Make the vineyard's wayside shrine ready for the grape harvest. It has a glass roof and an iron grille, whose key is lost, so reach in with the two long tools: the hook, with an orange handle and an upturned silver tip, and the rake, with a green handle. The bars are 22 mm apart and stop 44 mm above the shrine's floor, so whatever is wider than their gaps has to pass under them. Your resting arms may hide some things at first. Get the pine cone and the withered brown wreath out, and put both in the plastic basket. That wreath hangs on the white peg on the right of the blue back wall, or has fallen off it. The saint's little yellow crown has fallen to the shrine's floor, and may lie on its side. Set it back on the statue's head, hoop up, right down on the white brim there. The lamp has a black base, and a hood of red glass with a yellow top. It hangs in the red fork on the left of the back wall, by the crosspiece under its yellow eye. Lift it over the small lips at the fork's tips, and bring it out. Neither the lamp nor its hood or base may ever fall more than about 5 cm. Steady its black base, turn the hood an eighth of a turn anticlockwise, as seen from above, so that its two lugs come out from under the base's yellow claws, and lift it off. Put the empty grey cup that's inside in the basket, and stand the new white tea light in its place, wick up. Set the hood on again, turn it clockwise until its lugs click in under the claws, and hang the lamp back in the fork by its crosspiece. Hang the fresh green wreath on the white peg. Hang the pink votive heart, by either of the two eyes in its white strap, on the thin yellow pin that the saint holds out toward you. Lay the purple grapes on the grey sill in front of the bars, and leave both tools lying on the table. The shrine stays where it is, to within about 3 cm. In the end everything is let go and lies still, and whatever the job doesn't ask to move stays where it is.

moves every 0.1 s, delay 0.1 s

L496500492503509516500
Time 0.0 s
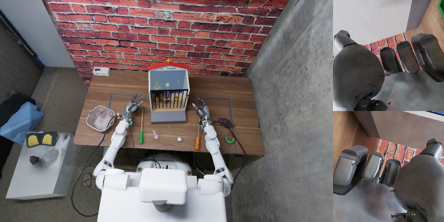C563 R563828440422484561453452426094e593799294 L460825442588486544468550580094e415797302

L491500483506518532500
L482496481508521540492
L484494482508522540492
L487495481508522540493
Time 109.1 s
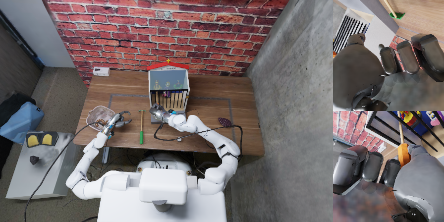C563 R491793411497544590600500503024e598774328 L440829405588541525473500596037e390780283

R503499483
R504501483
R503507484
R503512484
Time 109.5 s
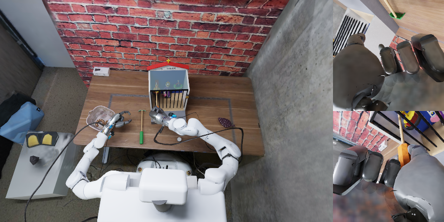C563 R491792405497544590600500503024e599775326 L440829405588541525473500596037e390780283

R504522488
R502529491
R502537495
R501540498
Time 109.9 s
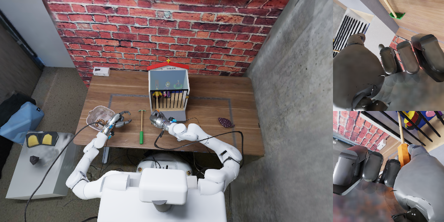C563 R492800401497543590600500503024e602779320 L440829405588541525473500596037e390780283

R502542501
R501541502
R501541503
R501541504
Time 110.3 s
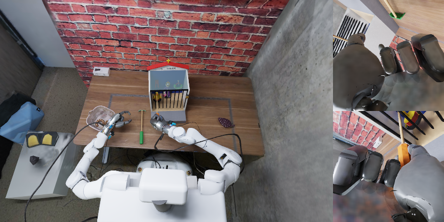C563 R491814402497543590600501503024e602782316 L440829405588541525473500596037e390780283

R502531497
R502521490
R501509485
R503504485
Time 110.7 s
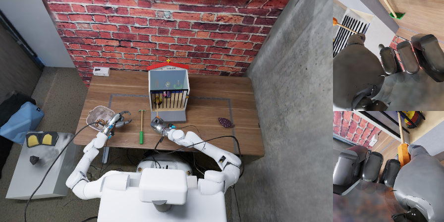C563 R492825401497544590600500503024e602785312 L440829405588541525473500596037e390780283

R502501485
R502501485
R502502485
R503502485
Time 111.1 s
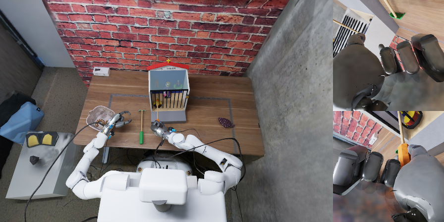C563 R492825395497544590600500503024e604785309 L440829405588541525473500596037e390780283

R502501491
R501501496
hold
Re502496502
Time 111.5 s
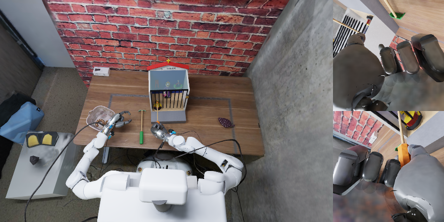C563 R492826392497544590600500503024e605785308 L440829405588541525473500596037e390780283

Re502496502
hold
hold
hold
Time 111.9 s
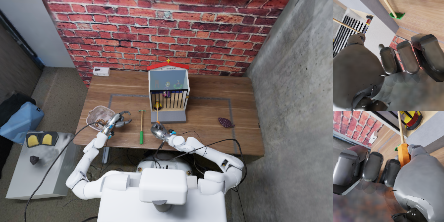C563 R492826392497544590600500503024e605785308 L440829405588541525473500596037e390780283

hold
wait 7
R500500497501499500490
R500501494
R500502493
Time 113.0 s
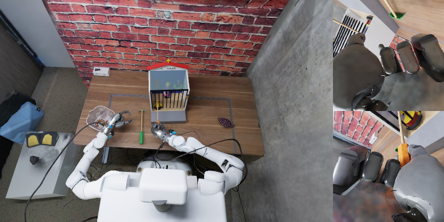C563 R493826392497543590600500503024e606784308 L440829405588541525473500596037e390780283

R500503492
R501501493
R501501493
R501501493
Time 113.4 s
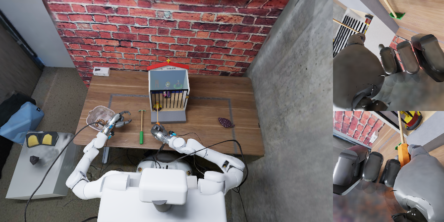C563 R493826389497543590600500504024e607784307 L440829405588541525473500596037e390780283

R501501492
R501501493
R500501493
R501501492
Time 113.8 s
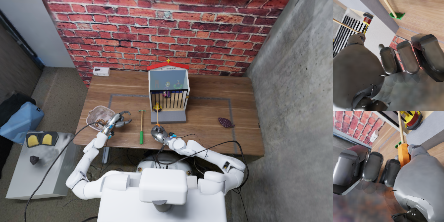C563 R493826387497543590600500504024e607784305 L440829405588541525473500596037e390780283

R501501493
R501501493
R501501493
R500501493
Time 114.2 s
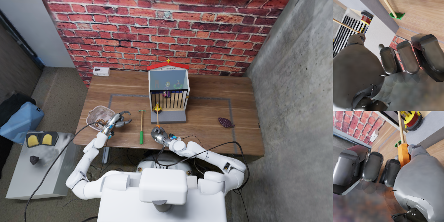C563 R493826384497543590600500504024e608784304 L440829405588541525473500596037e390780283

R500501492
R501500492
R501501493
R500501493
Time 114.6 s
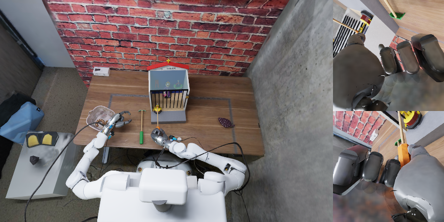C563 R493826381497543590600500504024e609784303 L440829405588541525473500596037e390780283

R500500492
R500500493
R501500493
R501500493
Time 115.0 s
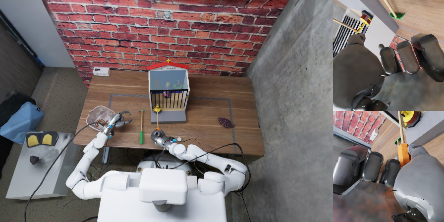C563 R493826379497543590600500504024e609785302 L440829405588541525473500596037e390780283

R500500493
R500500496
R500500498
hold
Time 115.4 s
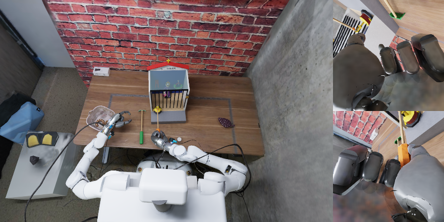C563 R493826377497543590600500504024e610785301 L440829405588541525473500596037e390780283

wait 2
R499501502501500500490
R499501505
R499502507502500500490
R498501508
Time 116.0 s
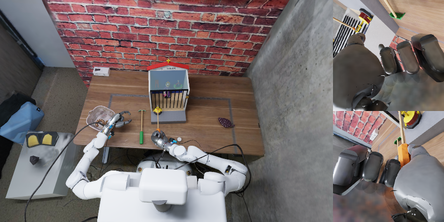C563 R494826378497542591600499503024e610785301 L440829405588541525473500596037e390780283

R498501508
R498501509501500500490
R498500506
R498500503
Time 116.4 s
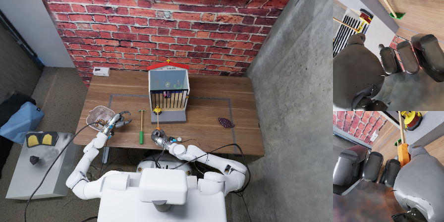C563 R493827381497541591600499503024e609785301 L440829405588541525473500596037e390780283

hold
hold
hold
hold
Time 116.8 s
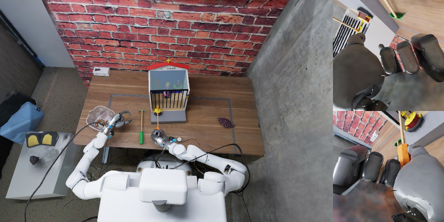C563 R493827381497541591600499503024e609785302 L440829405588541525473500596037e390780283

hold
hold
hold
hold
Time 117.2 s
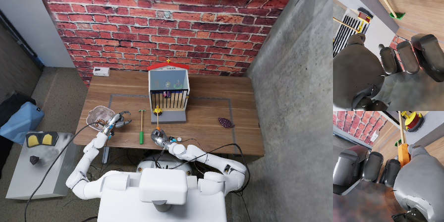C563 R493827381497541591600499503024e609785302 L440829405588541525473500596037e390780283

hold
hold
hold
hold
